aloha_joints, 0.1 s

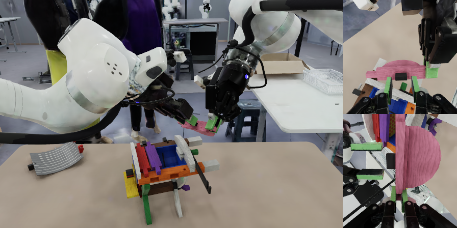R joints 8 20 9 -82 34 72 -14, 466 -109 263, -60 43 -67, 31 -65 -69, 11. L joints -9 -5 -31 -122 -47 155 41, 494 -47 267, 31 -66 -69, -74 -62 25, 36. Camera -90 -28 567, 90 3 -44, 3 -100 -2
[-0.156, -0.083, -0.548, -2.134, -0.821, 2.704, 0.715, 0.41, 0.136, 0.341, 0.156, -1.431, 0.595, 1.260, -0.244, 0.13]

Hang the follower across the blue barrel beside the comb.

[-0.160, -0.062, -0.553, -2.126, -0.813, 2.723, 0.712, 0.40, 0.136, 0.341, 0.156, -1.431, 0.595, 1.260, -0.244, 0.00]
